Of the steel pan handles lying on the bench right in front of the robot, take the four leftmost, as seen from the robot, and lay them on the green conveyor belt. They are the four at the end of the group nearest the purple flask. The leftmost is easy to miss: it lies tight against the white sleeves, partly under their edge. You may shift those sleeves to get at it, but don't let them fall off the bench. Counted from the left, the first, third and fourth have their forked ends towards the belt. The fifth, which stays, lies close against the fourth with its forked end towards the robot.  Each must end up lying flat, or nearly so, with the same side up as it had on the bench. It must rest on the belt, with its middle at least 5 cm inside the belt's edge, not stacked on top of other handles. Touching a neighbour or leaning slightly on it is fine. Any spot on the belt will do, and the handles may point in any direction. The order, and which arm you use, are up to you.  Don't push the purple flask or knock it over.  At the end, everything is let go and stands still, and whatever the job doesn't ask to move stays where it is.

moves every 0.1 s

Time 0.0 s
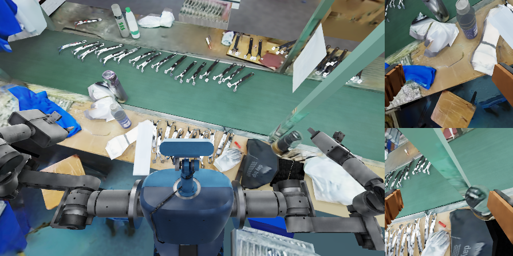C566 R616665318501562579584543466068 L372667330502582557577535447068

L510510508497496501500
L520521516494491501500
L529530522493489502491
L533535524494488503491
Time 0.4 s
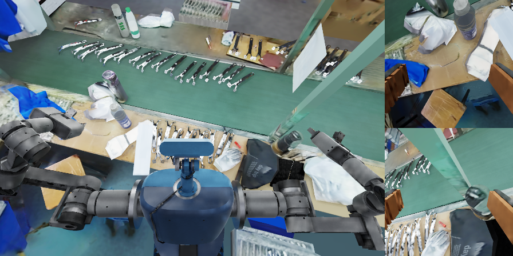C566 R616665318501562579584543466068 L381675338494586551584532456062

L534539523495489502492
L534541522497490501494
L533542520499490501493
L532543519500491500495
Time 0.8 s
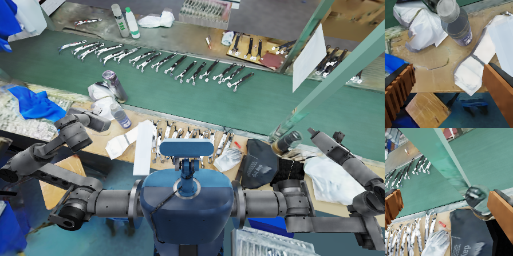C566 R616665318501562579584543466068 L395692347486587547590531470052

L532543520501492499493
L532544520502492499494
L532544521504493497493
L532543522506495496494
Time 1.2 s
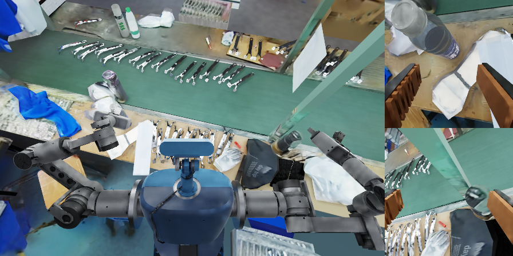C566 R616665318501562579584543466068 L409709356484585550595528483043

L532542522507496495493
L533542522508496494495
L535541523510497492494
L536540523511498491495
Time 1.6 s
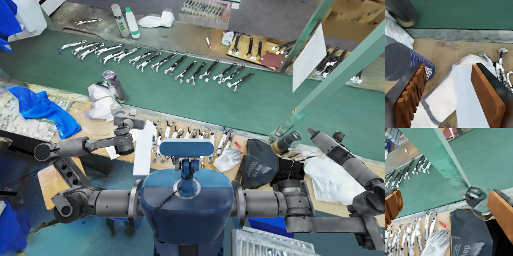C566 R616665318501562579584543466068 L423726367489578562598519493034

L535539521512498490500
L534539520514498490500
L529535514514499491500
L525532508514500492500
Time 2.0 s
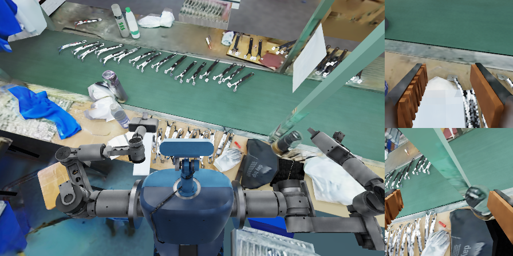C566 R616665318501562579584543466068 L435738374497566575600507497033

L519526504513500494500
L515522500511500496500
L508512499506500498500
L502505498
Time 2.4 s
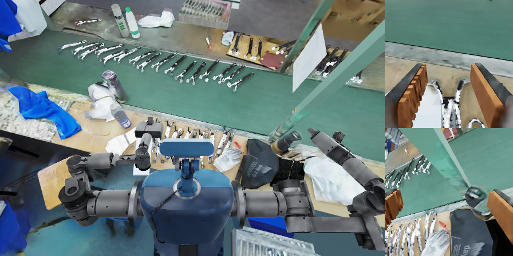C566 R616665318501562579584543466068 L441747375501554584600501498033

L500502499
L500502499
L500502499
L500502499
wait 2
L500506493495499500500
L500512486491498500500
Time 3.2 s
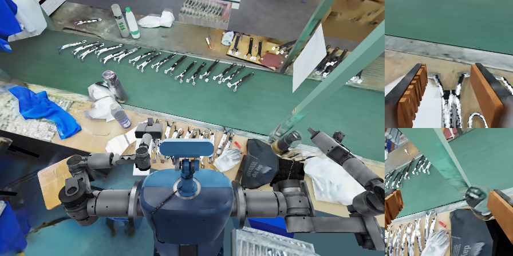C566 R616665318501562579584543466068 L441750373500558581600501499033

L501515482490499500500
L501516480489499500500
L500514483491499500500
L501512487493499500500
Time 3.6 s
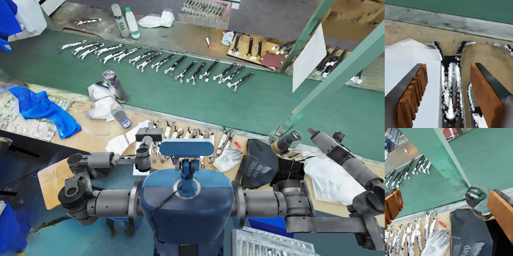C566 R616665318501562579584543466068 L441756366499569572600501501033

L501513491496499500500
L500512494
L500513494
L500513495
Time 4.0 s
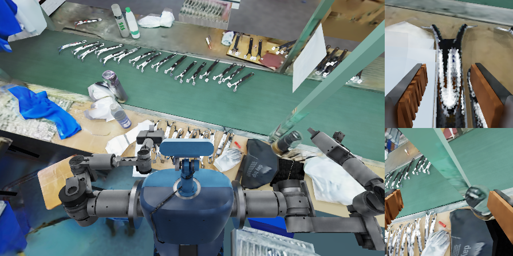C566 R616665318501562579584543466068 L442759364499570572600501501033

L500508497499500499476
L500503499499500500476
L500501500500500500484
L501500500500500500484
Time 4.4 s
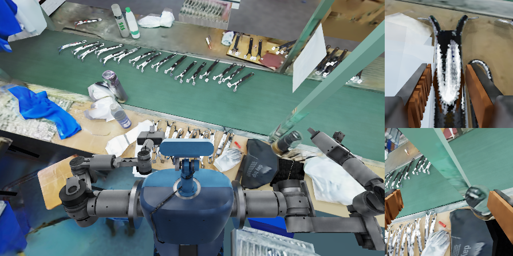C566 R616665318501562579584543466068 L442761363499570571600500501026

L500500500500500500485
L501493501
L502485502
L503480506
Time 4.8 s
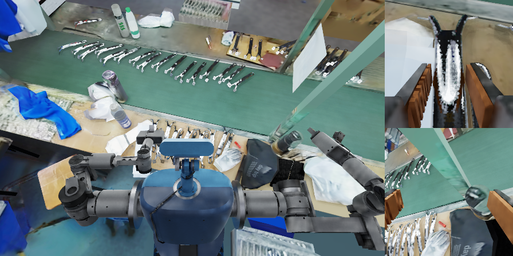C566 R616665318501562579584543466068 L442758364499571570600500501026

L504478509
L505478513
L505478516
L503486510
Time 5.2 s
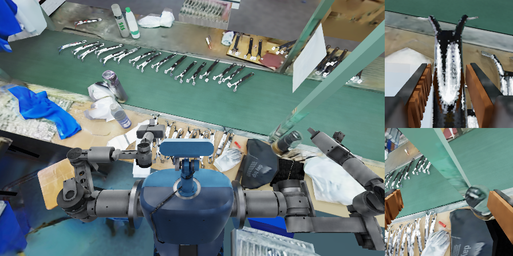C566 R616665318501562579584543466068 L444749368499571571600500501026

L501495503
hold
hold
hold
L498500517500502500490
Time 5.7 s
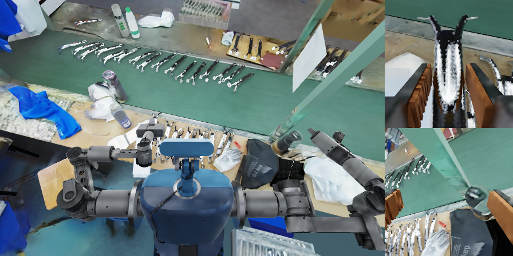C566 R616665318501562579584543466068 L444749370500571571600500500026

L496500533500503500490
L493500544500503500490
L494500549500504500490
L493499552500504500490
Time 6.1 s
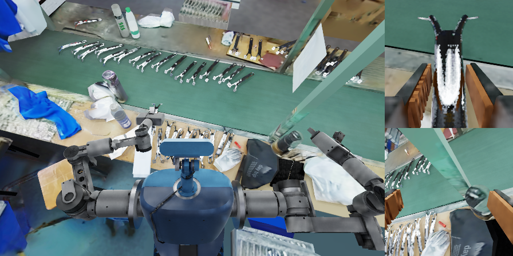C566 R616665318501562579584543466068 L442749389504571570600500494026

L494499552500504500490
L494499552500504499490
L494500551500504499490
L494499551500504499490
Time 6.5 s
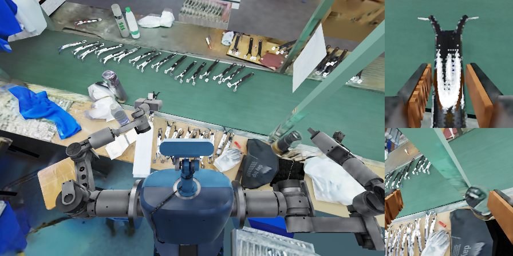C566 R616665318501562579584543466068 L439749411508571570599500488026

L495499551500504499490
L496500550501504500490
L496500549500504500490
L498508537
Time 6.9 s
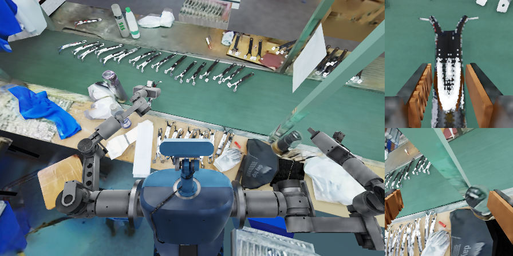C566 R616665318501562579584543466068 L435749432512571570598501482026

L501516526
L503521515
L503525508
L502521503
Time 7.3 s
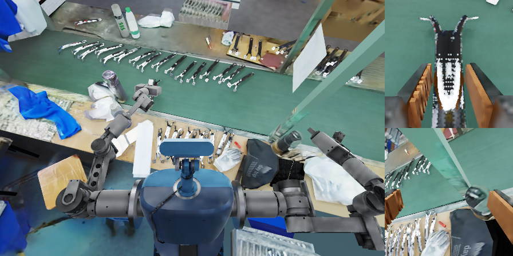C566 R616665318501562579584543466068 L436758438512571570598501482025

L502515500
L500507500500501500519
L501502500500501500519
L500500500500500500508
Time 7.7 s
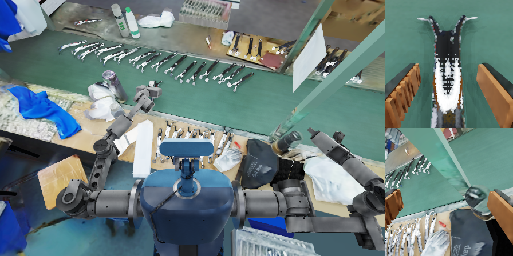C566 R616665318501562579584543466068 L437760438513571570598500481044

hold
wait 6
L498486498
L497472496
L499470483
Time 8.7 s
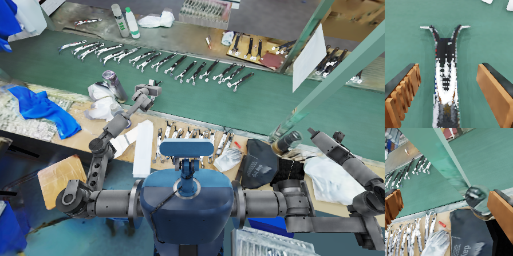C566 R616665318501562579584543466068 L437754436514571569598500481044

L505474470
L509486460
L513497454
L514502452
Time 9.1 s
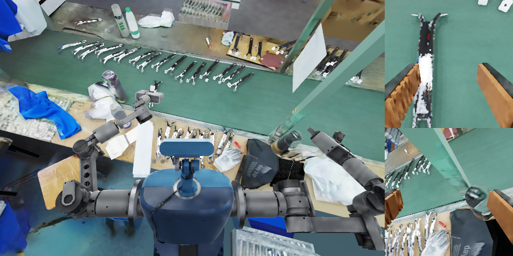C566 R616665318501562579584543466068 L443748418514571570598500481044

L515502452
L516502452501500500494
L516502452501500500494
L516502451
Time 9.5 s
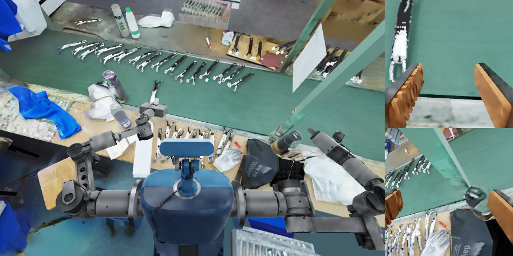C566 R616665318501562579584543466068 L450749398514570570598500481039

L516501451
L516502451
L517502452
L517502452500500500495
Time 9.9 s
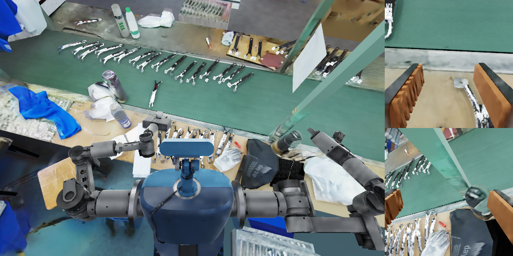C566 R616665318501562579584543466068 L455750377513570570598500482037

L518502451500500500495
L515501459
L512501466
L506501482
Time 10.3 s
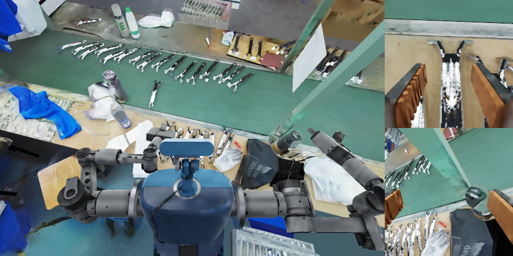C566 R616665318501562579584543466068 L461751362512570570598500482034

L502500495
hold
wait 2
L498511497
L495521494500498500500
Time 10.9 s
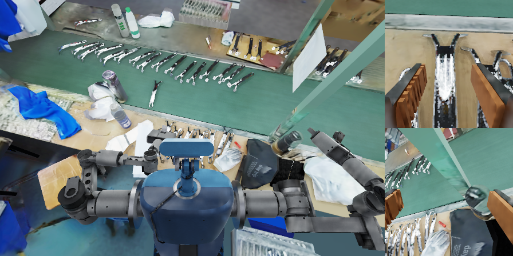C566 R616665318501562579584543466068 L462754359513570570598500482034

L496522494
L497519495
L498517495
L499516495
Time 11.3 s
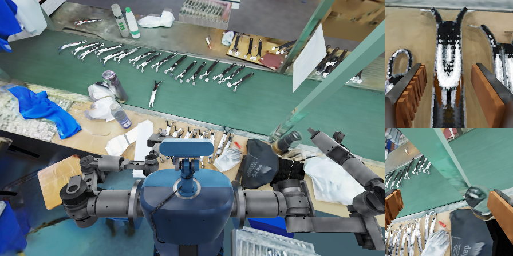C566 R616665318501562579584543466068 L461761357512570570599500483034

L500509497500500500475
L500502499500500500475
L500500500500500500484
L500500500500500500484
L500500500500500500484
L500492501
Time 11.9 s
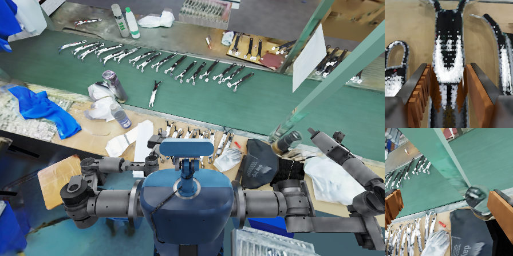C566 R616665318501562579584543466068 L460763357512570570599500483026

L500485502
L501480506
L501478509
L502478513
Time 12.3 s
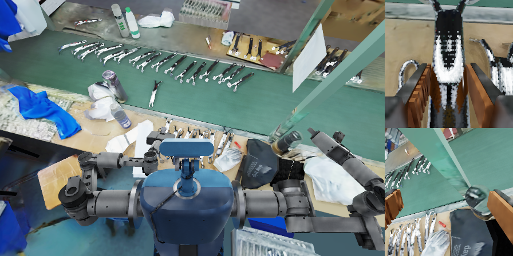C566 R616665318501562579584543466068 L460755360512571570599500483026

L503478516
L502486509
L500496502
hold
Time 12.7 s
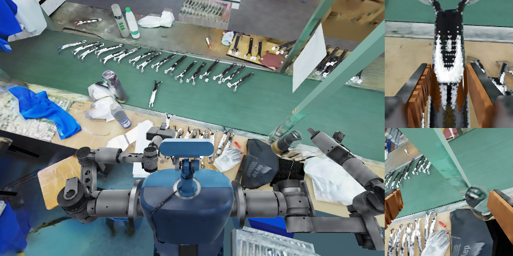C566 R616665318501562579584543466068 L461750363512570570599500483026

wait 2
L498500519
L495500537500501500490
L492499549500502500490
L492499555500502500490
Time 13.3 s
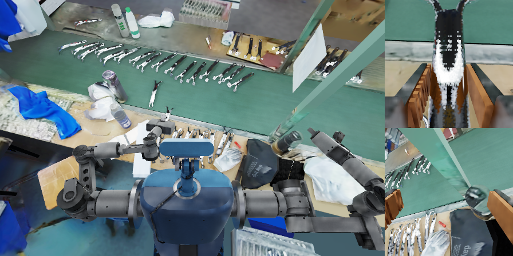C566 R616665318501562579584543466068 L459751378514571569598500481026

L491499557500502500490
L492499556500502500490
L492499556500502500490
L493499556500503499490
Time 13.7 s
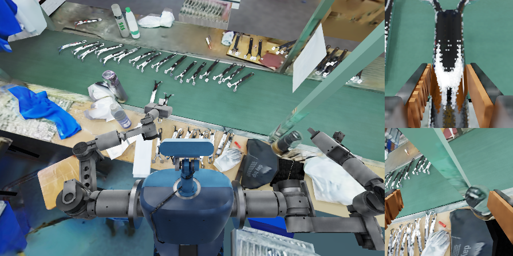C566 R616665318501562579584543466068 L455751403516571569597501477026

L493499556
L493500555500502500490
L496506545
L498512535
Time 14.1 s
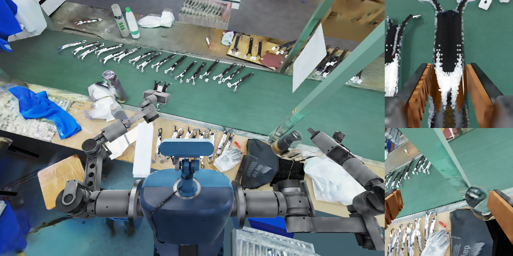C566 R616665318501562579584543466068 L452752425517570569597501475026

L501521521
L503528511
L503523504
L501516500
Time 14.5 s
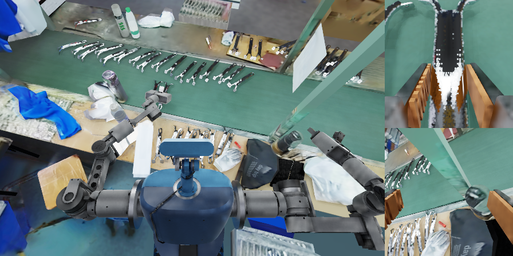C566 R616665318501562579584543466068 L453762429518571568597500475026

L502508499500501500518
L501502500500501500518
L500500500500500500508
hold
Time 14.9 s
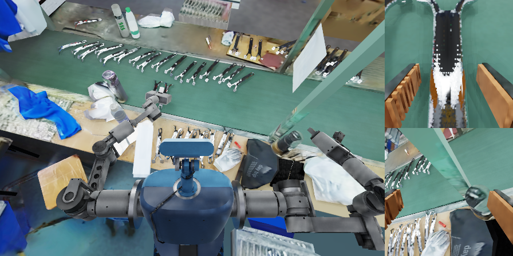C566 R616665318501562579584543466068 L453763429518571569597501474043

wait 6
L498485498
L497470497
L495467485500499500500
L495471471500497500500
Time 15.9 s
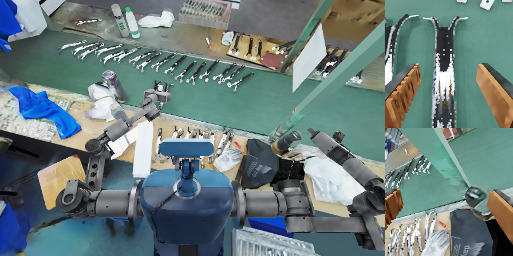C566 R616665318501562579584543466068 L453752423518571568597500475043

L494485459501496500500
L495497451501495500500
L495503447500494501495
L496502447500494501495
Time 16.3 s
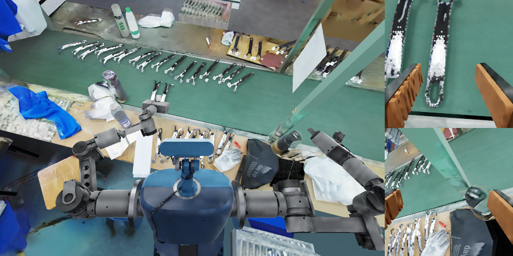C566 R616665318501562579584543466068 L451749403512570570599500484040

L497502447500495501500
L497502447500495501500
L497502447500494500500
L497502447500494500500
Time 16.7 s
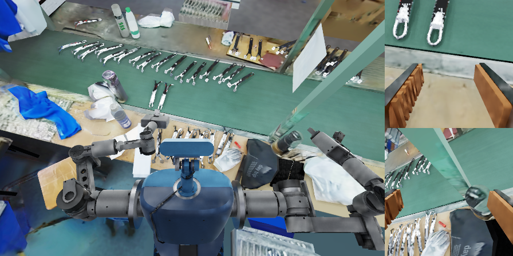C566 R616665318501562579584543466068 L450750380505570571600500493039

L498502447500495500494
L498502447500495500495
L498502456500495501500
L500501464500496501500
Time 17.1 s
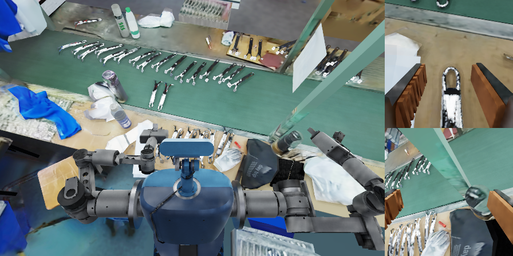C566 R616665318501562579584543466068 L448751362500570571600500500035

L500500480
L501500494
hold
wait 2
L500507491
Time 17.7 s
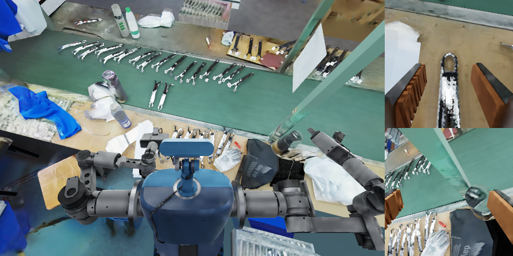C566 R616665318501562579584543466068 L449752356499571571600501501035

L501515481
L501518477500501500500
L501517477
L500515481
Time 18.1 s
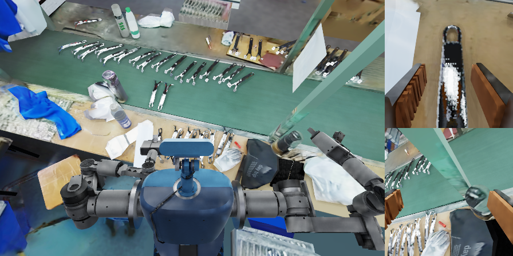C566 R616665318501562579584543466068 L448759348498570571600501502035

L501513484
L501512486
L500512486
L500507492500500499475
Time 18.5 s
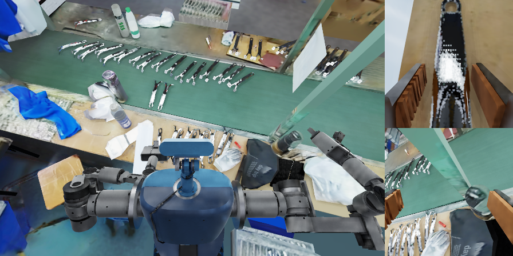C566 R616665318501562579584543466068 L449764342499570571600500501030

L500502498500500500475
L500500500500500500484
L501500499500500500484
L500500500500500500484
L500493508
L500486517
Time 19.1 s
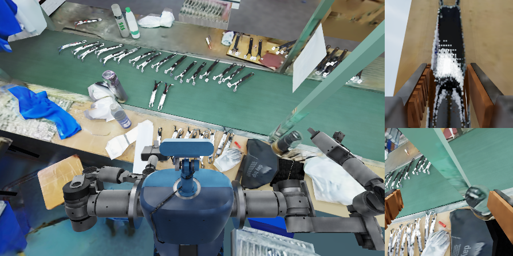C566 R616665318501562579584543466068 L449762343499571571600500501026

L500481522
L499480524
L499477527
L499475529
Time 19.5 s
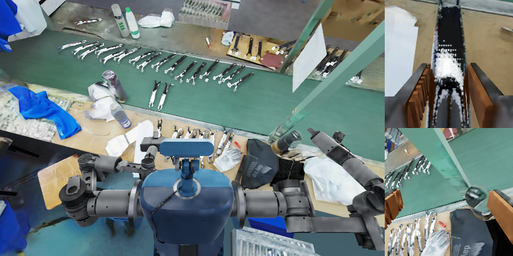C566 R616665318501562579584543466068 L449753353500571571600500500026

L500485518
L500495505
hold
hold
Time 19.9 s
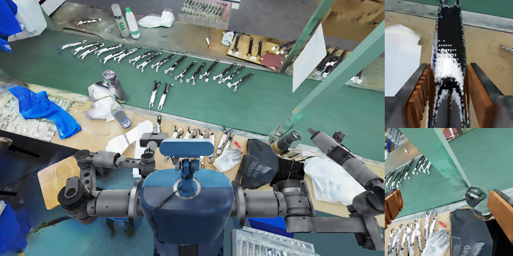C566 R616665318501562579584543466068 L449751357499570571600500501026

hold
L505500515500503500490
L510500531500505500490
L513499542500506500490
L515499547500508500490
